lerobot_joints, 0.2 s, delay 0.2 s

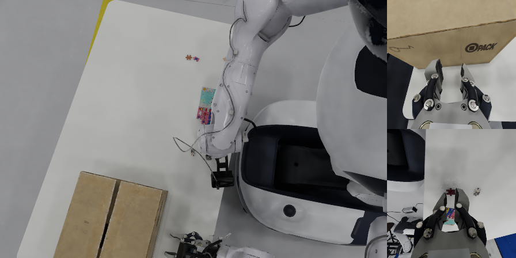R joints -15 -88 -10 -74 -44 -21 71, 270 46 29, -2 -2 -100, 97 24 -2, 17. L joints 88 -26 -54 -104 36 31 23, 351 340 113, 92 -5 -38, -10 -99 -11, 41. Camera 310 204 968, 4 -23 -97, -99 -16 0
{"right_j1.pos": -14.5, "right_j2.pos": -87.8, "right_j3.pos": -9.8, "right_j4.pos": -74.2, "right_j5.pos": -44.3, "right_j6.pos": -21.2, "right_j7.pos": 70.6, "right_grip.pos": 15, "left_j1.pos": 88.3, "left_j2.pos": -26.2, "left_j3.pos": -53.7, "left_j4.pos": -104.1, "left_j5.pos": 36.0, "left_j6.pos": 30.5, "left_j7.pos": 23.3, "left_grip.pos": 38}

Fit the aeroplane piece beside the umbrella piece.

{"right_j1.pos": -13.0, "right_j2.pos": -77.5, "right_j3.pos": -6.8, "right_j4.pos": -79.1, "right_j5.pos": -42.2, "right_j6.pos": -19.0, "right_j7.pos": 69.5, "right_grip.pos": 12, "left_j1.pos": 88.3, "left_j2.pos": -26.2, "left_j3.pos": -53.7, "left_j4.pos": -104.1, "left_j5.pos": 36.0, "left_j6.pos": 30.5, "left_j7.pos": 23.3, "left_grip.pos": 39}
